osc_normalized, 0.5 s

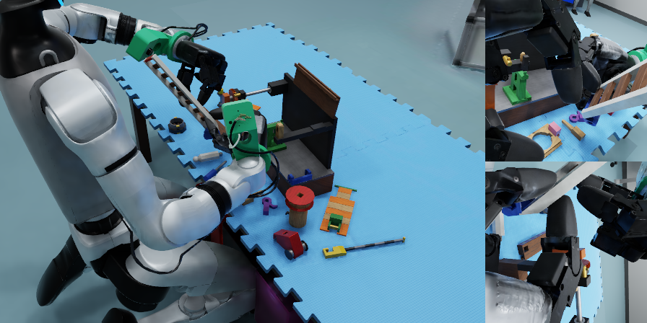R 243 -18 170, -52 85 -5, 82 51 28, 8, tips 8 80 122, 5 97 116, -42 46 51. L 244 51 172, -41 -47 -78, -28 88 -38, 40, tips -7 -63 130, -8 -111 125, -46 -48 60. Camera -94 -681 655, 41 67 -62, 85 -53 0

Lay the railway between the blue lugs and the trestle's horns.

[0.001, -0.003, -0.002, 0.000, 0.000, 0.000, 1.00, 0.000, 0.000, 0.000, 0.000, 0.000, 0.000, 0.000, 0.000, 0.000, -0.002, -0.078, 0.100, -0.187, 0.052, -0.033, 0.02, 0.000, 0.000, 0.000, 0.000, 0.000, 0.000, 0.000, 0.000, 0.000]
